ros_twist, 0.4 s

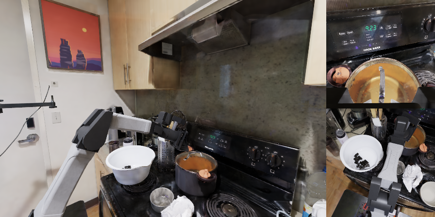R 598 -70 213, 81 -38 -44, -43 -91 0, 34. Camera 29 -444 530, 72 68 -14, 68 -73 -1

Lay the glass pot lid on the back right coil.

twist: {linear: {x: 0.002, y: 0.000, z: -0.001}, angular: {x: 0.00, y: 0.00, z: 0.00}}
gripper: {position: 0.034}
